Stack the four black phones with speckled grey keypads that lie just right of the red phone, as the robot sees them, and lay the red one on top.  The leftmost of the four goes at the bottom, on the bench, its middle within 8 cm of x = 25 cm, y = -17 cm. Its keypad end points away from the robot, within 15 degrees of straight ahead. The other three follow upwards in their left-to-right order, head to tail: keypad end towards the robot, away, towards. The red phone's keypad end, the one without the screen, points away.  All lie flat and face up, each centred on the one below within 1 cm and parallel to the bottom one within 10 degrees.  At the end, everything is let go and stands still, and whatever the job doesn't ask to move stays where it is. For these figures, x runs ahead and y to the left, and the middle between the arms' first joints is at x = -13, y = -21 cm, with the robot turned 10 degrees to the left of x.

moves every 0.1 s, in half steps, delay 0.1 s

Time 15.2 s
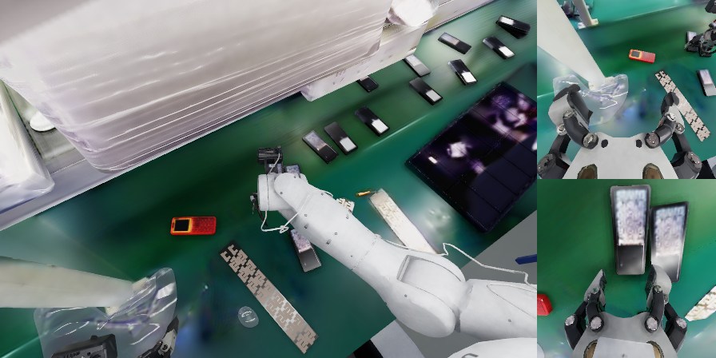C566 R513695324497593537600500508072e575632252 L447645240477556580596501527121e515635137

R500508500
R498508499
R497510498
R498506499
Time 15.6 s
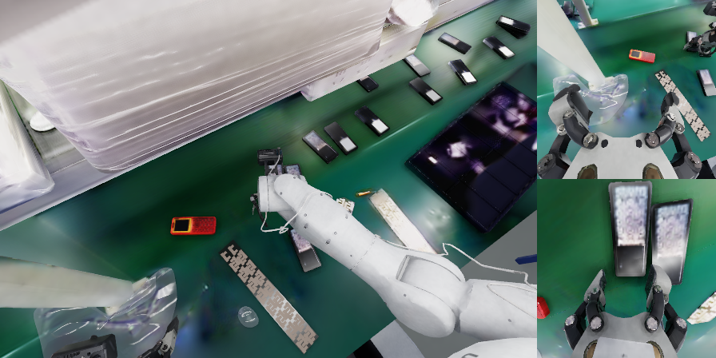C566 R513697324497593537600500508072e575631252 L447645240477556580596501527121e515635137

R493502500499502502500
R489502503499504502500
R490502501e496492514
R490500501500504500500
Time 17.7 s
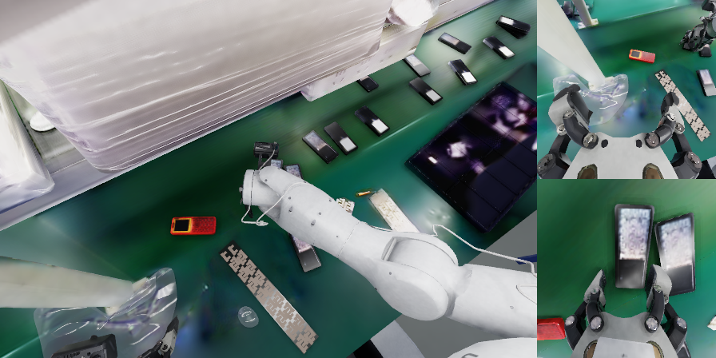C566 R508697331503590543600500493072e568621259 L447645240477556580596501527121e515635137

R504500516
R506500517
R504500516
R505500515
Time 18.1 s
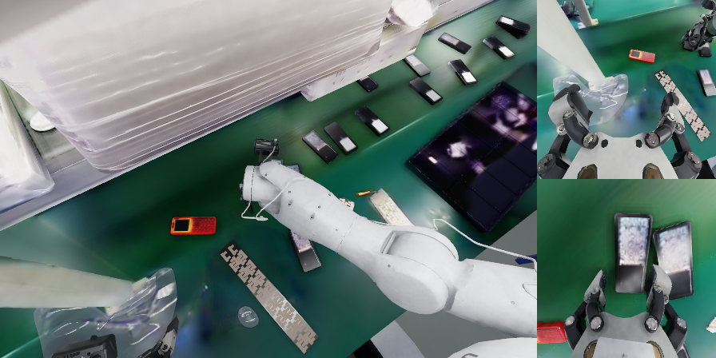C566 R508697334503590543600500493072e567619262 L447645240477556580596501527121e515635137

R504500514
R504500514
R504500509500500500460
R503498506500500500460
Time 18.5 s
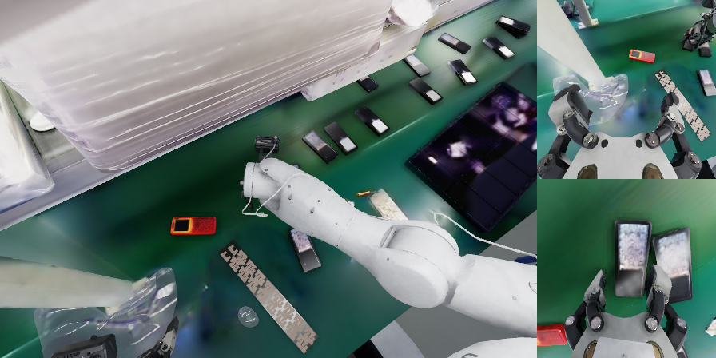C566 R509697335503590543600500493060e567618263 L447645240477556580596501527121e515635137

R502500504500500500460
R502500504500500500460
R502500504500500500460
R502500504501500498460
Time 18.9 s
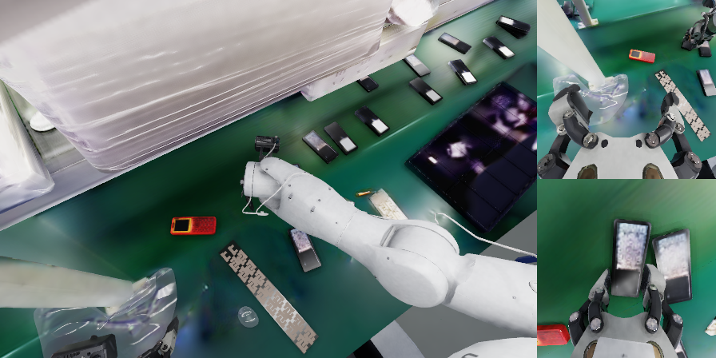C566 R509697335503591542600500493055e567618263 L447645240477556580596501527121e515635137

hold
hold
hold
hold
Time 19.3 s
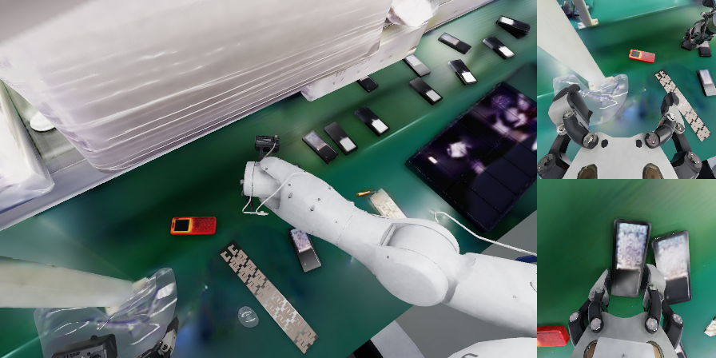C566 R509697336503590543600500493055e567618263 L447645240477556580596501527121e512635138

R501482498 L501508510490506497500
R500464500 L502516520481514496500
R499468502502490501490 L501526542479518497460
R501482498502480501490 L502538557479516497460
R505494496502480501490 L503536555483514497464
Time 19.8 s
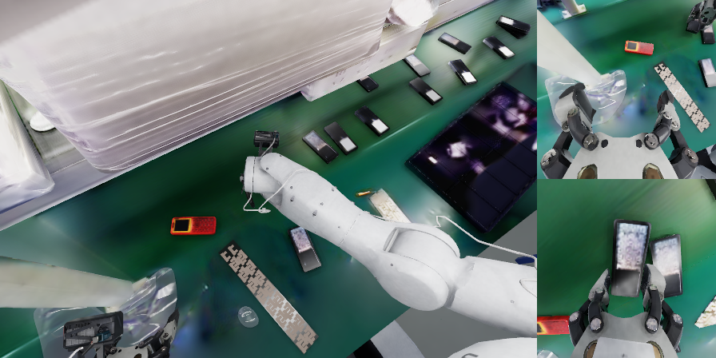C566 R509691336500591543600500500055e570622262 L448651247487568572599501517090e500635141

R505496491502478501490 L503536555482516499483e417488530
R506496490500472500490 L502540557479516500494e408480534
R507498488501474498490 L503536550479514500500
R508498491501476498490 L505538551480514498500
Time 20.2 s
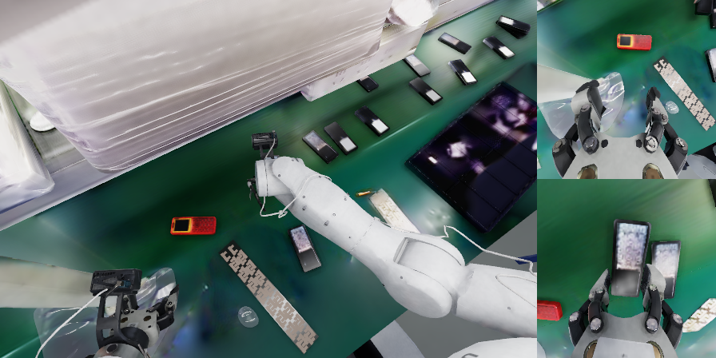C566 R510690334492590542599500517055e576629259 L448659257495577563600501507074e485633150

R505500487500472500490 L503540558479516500500
R506500490500476500490 L501536554481516501500e432472553
R507502488500476500490 L501534554481514501500e431466555
R505502487500472500490e542522511 L497540552477514503500
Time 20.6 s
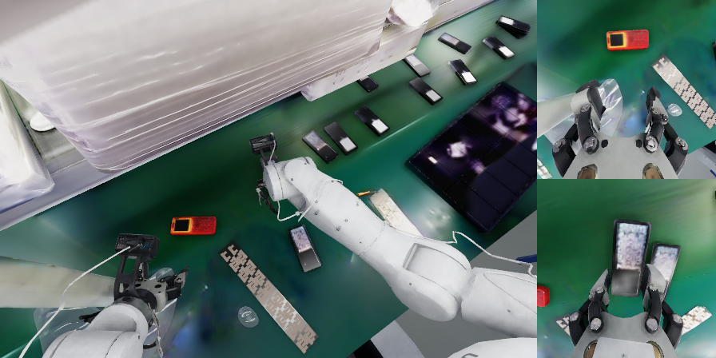C566 R510690332484590540594501535055e581634258 L449667267501585552600501497074e475631163

R507502488501474498490e542520515 L503536550480514502500
R510502492504474498490 L503534555482516503500
R505500487500472500490 L502540559480516502500e468468586
R507504488500474500490 L505536554481514501500e468462579
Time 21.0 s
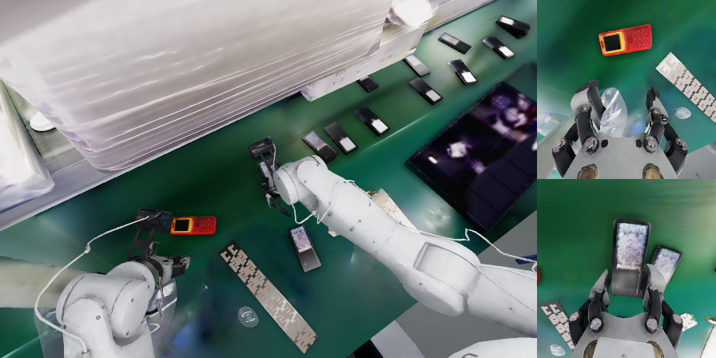C566 R511690330477590536585500553055e588637260 L450675278505592539599500486074e469626177

R507502488500470500490 L496526539481514505500
R508502482500464500490 L499524534478516506500
R510502483501462498490 L503512523486510504500
R508502482501462498490 L501502510e481476512
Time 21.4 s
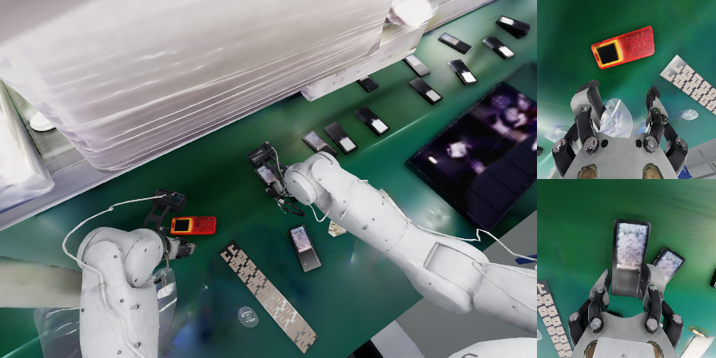C566 R512690327469590530569500572055e594639261 L450679284505596527597501477074e466621190

R508502482500462500490 Le475476495
R510502483500462500490 L493502496
R512504484500462500490
R509502484500460500490
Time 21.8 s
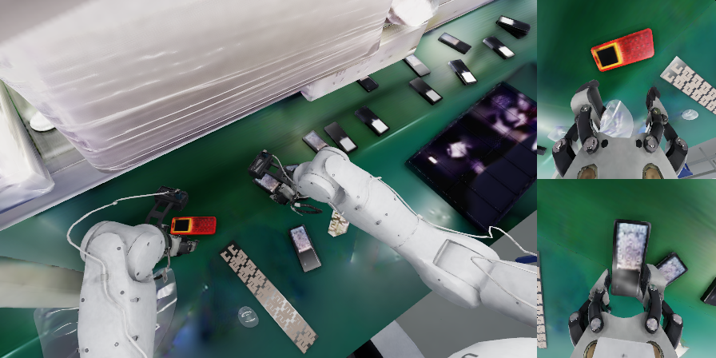C566 R513690323461590519546501589055e600640263 L450680284505596526597501477074e463618191

R509502484501462498490 Le482480494
R509500484501462498490 Le478476494
R508498486500460500490e527490532 L490498497
R510498487500462500490e525486536 L498498499
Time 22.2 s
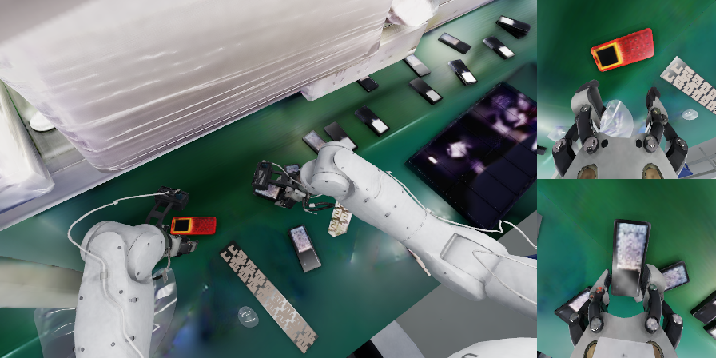C566 R514690319457590507518501598055e604639267 L450680284505596526597501476074e461616190

R511500490503462499490
R508500486503460499490
R508500486501462498490 Le481478496
R508500486500462500490 Le481476496
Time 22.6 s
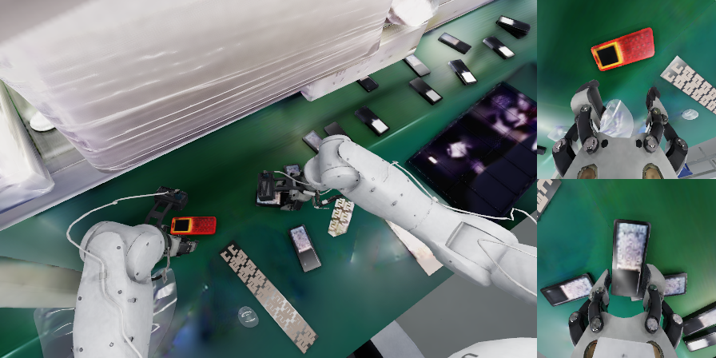C566 R516690316457590495490500599055e608636274 L451680284506596527597500477074e461615190

R508500486500462500490e518472545 L497500498
R510500487500462500490e519466551
R514500492504460498490
R509500489501460498490
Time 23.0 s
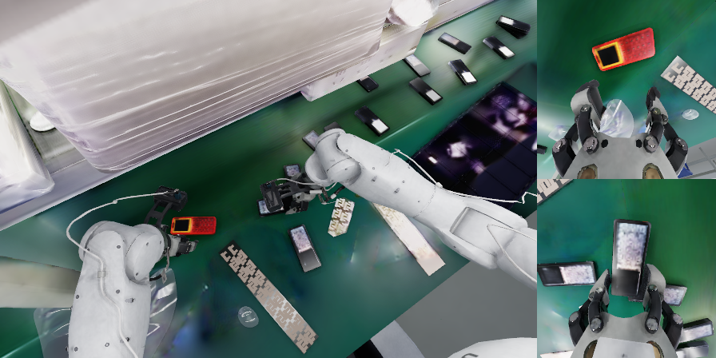C566 R518690312460590483462500592055e610631282 L450680284505596526597501477074e459613190

R506500485500462500490 Le485480498
R509500489501462498490e519406590 Le485478498
R519502495505460496490e507376599 L492500498
R522502501507460495490
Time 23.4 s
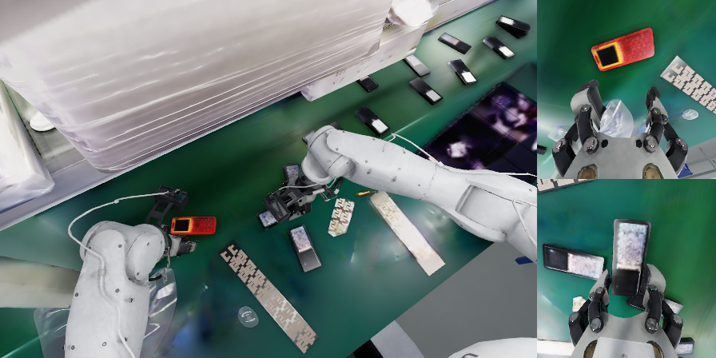C566 R517690306465589471437501578055e610617293 L450680284505596526597501476074e457611190

R523502504507460495490
R521500500505460496490e443382538
R519500499505458496490
R516500500507458495490 Le489484498
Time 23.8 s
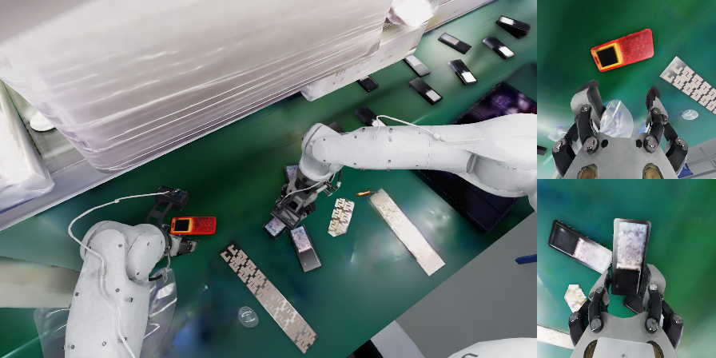C566 R520690304474589463418500557055e603597302 L450680284505596526597501476074e457611190

R514500496506460497490 Le489482498
R510500492504460498490 L497500498
R509500489501462498490
R507500488503460499490
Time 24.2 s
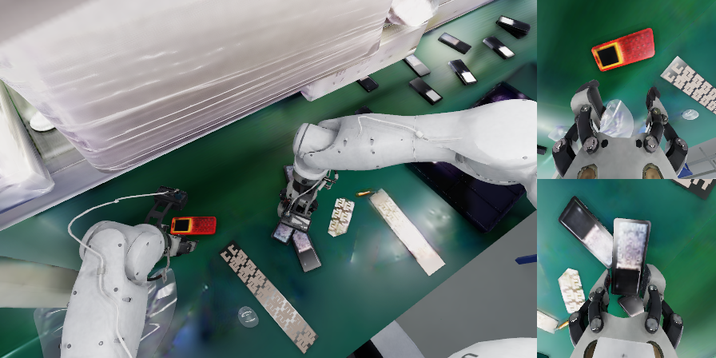C566 R523690301487590458405500531055e593589301 L450680284505596526597501476074e456609190

R507500488503460499490
R508498486501462498490e448476479
R507498488500462500490e449476477
R511500493504460498490 Le491486499
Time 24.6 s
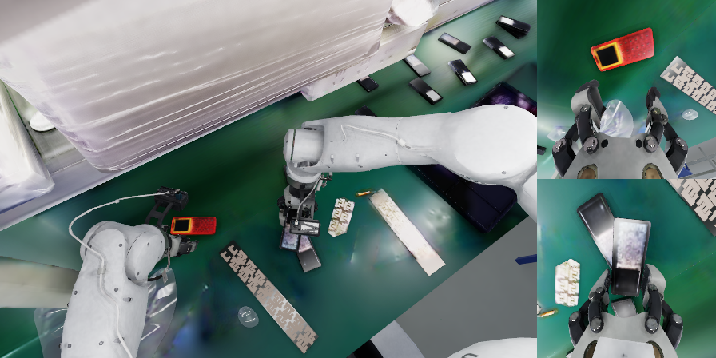C566 R524690297498590456400499503055e584586297 L450680284505596526597501477074e456609190

R511502493504460498490 Le491486499
R507500488502464501490 L497498498
R504498493502478501490
R504498493501480498490
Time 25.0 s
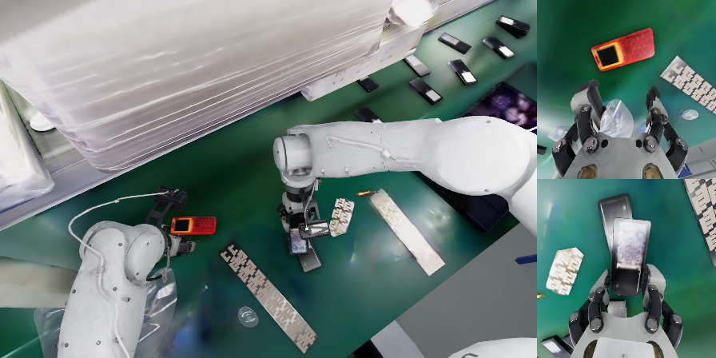C566 R526690295508590458402499480055e578585294 L450679284505596526597501477073e455607190

R503498490501474498490
R502500489500474500490
R503500490500472500490
R503500495502470501490
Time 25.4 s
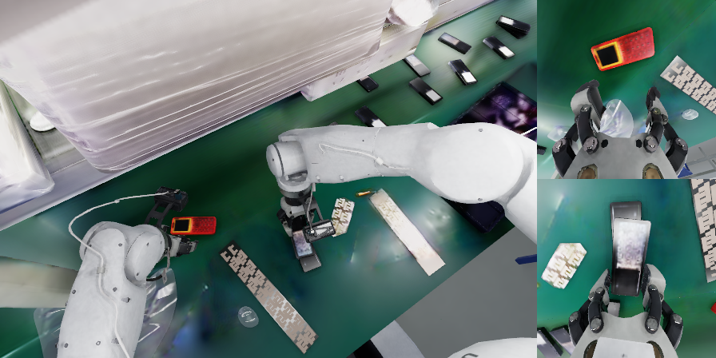C566 R527690293516590460408500462055e575585292 L450680284505596526597501477073e455607190

R500500496500482500490
hold
hold
hold
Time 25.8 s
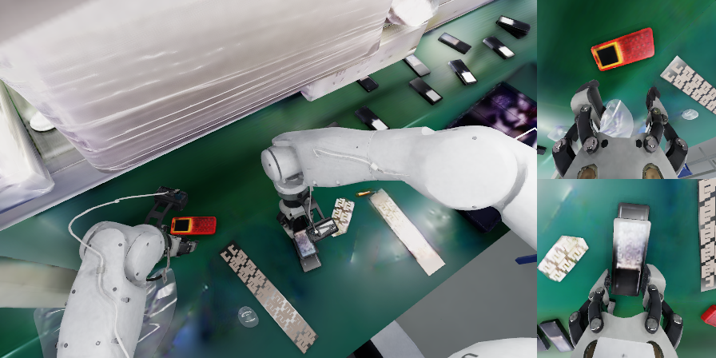C566 R528690293519590461411499455055e573585290 L450680284505596526597501477073e455607190

hold
R505506484
R508510475
R510508471
R508504482
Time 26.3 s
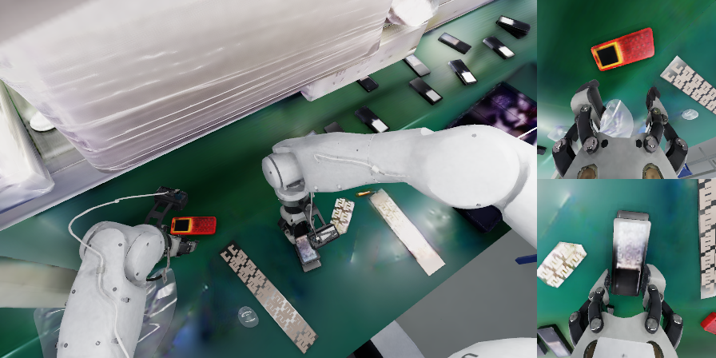C566 R529692289520590461411500454055e574584291 L450680284505596526597501477073e455607190

R504500489
R502500492
R501502494
R502504492
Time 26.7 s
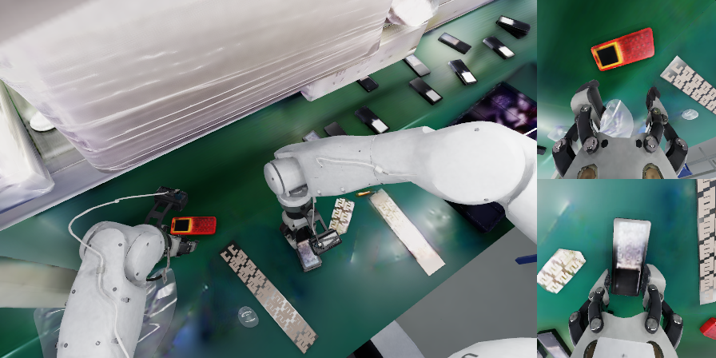C566 R530693286520590461411500454055e574583291 L450680284505596526597501477073e455607190

R503504490
R504504493
R501504498
R499504502
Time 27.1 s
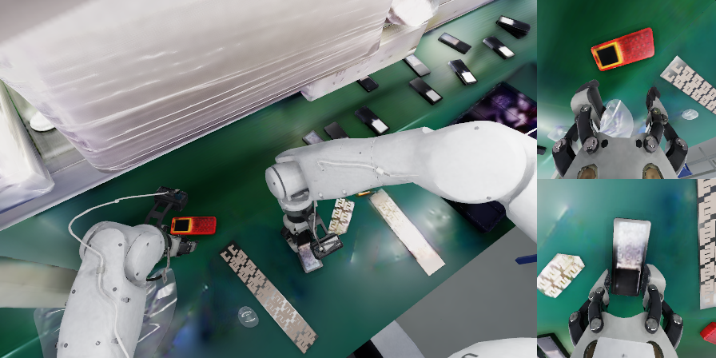C566 R530694285520590461411500454055e575583292 L450680284505596526597501477073e455607190

R499504502502500501517
R500502500500500500517
R500500500500500500515
hold
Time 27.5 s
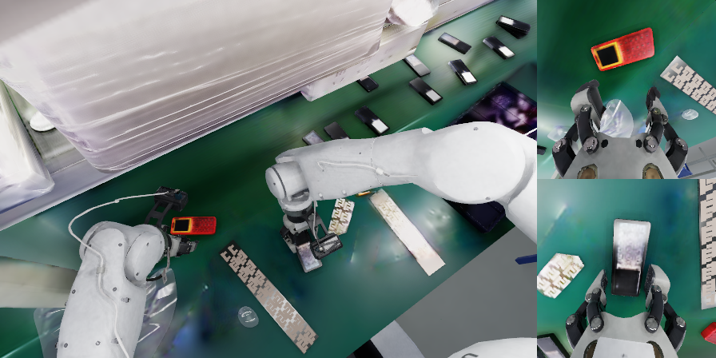C566 R530694285519590462411500454070e575583292 L450680284505596526597501477073e455607190

hold
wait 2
R500482500
R500464500
R499470506500512500500
